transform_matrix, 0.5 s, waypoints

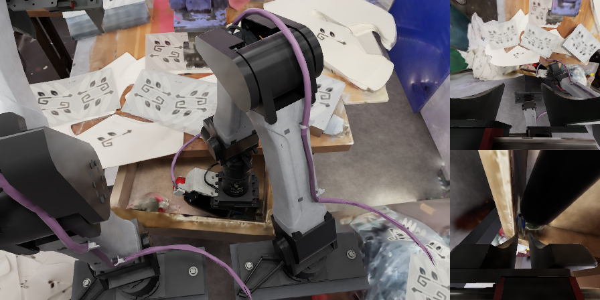R 151 -76 -73, -21 4 -98, 97 -11 -21, 23. L 277 176 371, 48 -1 -88, 0 -100 1, 87. Camera -116 3 699, 48 -5 -87, -10 -99 0
right matrix: 0.121 0.971 -0.207 0.151 0.992 -0.114 0.045 -0.076 0.020 -0.211 -0.977 -0.073; gripper: 0.023
left matrix: 0.876 -0.001 0.482 0.277 0.005 -1.000 -0.012 0.176 0.482 0.013 -0.876 0.371; gripper: 0.087

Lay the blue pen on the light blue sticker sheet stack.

right matrix: 0.131 0.969 -0.208 0.140 0.991 -0.130 0.021 -0.081 -0.006 -0.209 -0.978 -0.087; gripper: 0.024
